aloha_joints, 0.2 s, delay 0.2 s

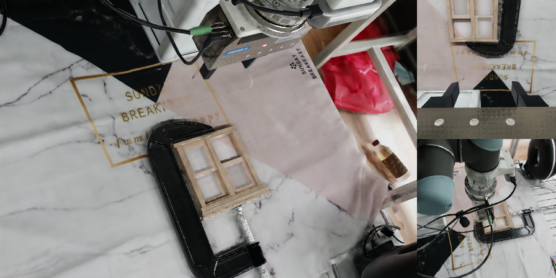R joints -11 -83 81 -88 -89 -13, 546 14 232, 0 2 -100, 3 -100 -2, 69. Camera 792 -366 765, -23 48 -84, 39 84 38
[-0.197, -1.452, 1.416, -1.538, -1.550, -0.229, 0.62]

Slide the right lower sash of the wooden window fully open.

[-0.248, -1.273, 1.481, -1.733, -1.395, -0.283, 0.00]
